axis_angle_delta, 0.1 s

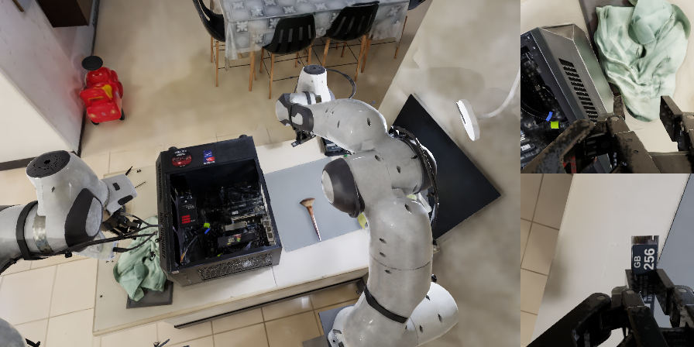R 694 -322 121, 0 1 -100, -94 -35 0, 21. L 352 291 294, 0 0 -100, 37 93 0, 36. Camera 4 0 1041, 52 -12 -85, -22 -98 0

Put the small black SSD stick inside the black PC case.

right position: -0.7 1.7 4.9; rotation: -0.73 0.46 -0.50 0.3; gripper: 0.0
left position: 0.0 0.0 0.0; rotation: -0.33 0.68 0.65 0.1; gripper: 3.6
